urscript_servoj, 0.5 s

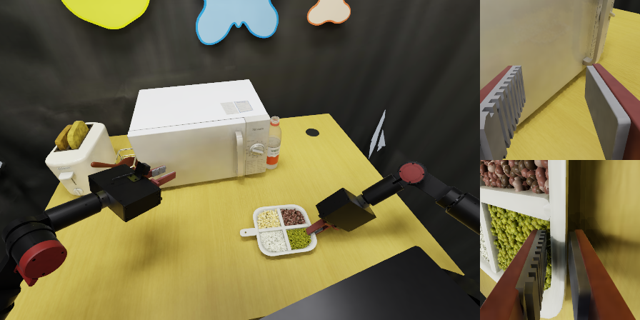R joints 110 -31 -110 -96 98 75 26, 349 -338 24, 16 64 -75, -18 -73 -66, 12. L joints -113 -85 137 -109 -25 48 2, 565 16 196, 51 -80 -32, -84 -54 0, 32. Torso joints 481. Base. Head -20 43. Camera 102 -22 638, 68 -25 -69, -36 -93 -1
servoj([1.9187, -0.5392, -1.9227, -1.6744, 1.7097, 1.3142, 0.4560]) # right
rq_move(213) # right
servoj([-1.9650, -1.4912, 2.3950, -1.9031, -0.4289, 0.8463, 0.0371]) # left
rq_move(140) # left
set_torso([0.481])
set_base([0.000, 0.000, 0.0000])
set_head([-0.3515, 0.7485])

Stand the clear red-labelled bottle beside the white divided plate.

servoj([1.9197, -0.5045, -1.8947, -1.6855, 1.7478, 1.3365, 0.4622]) # right
rq_move(181) # right
rq_move(139) # left
set_base([0.000, 0.000, -0.0003])
set_head([-0.3489, 0.7479])
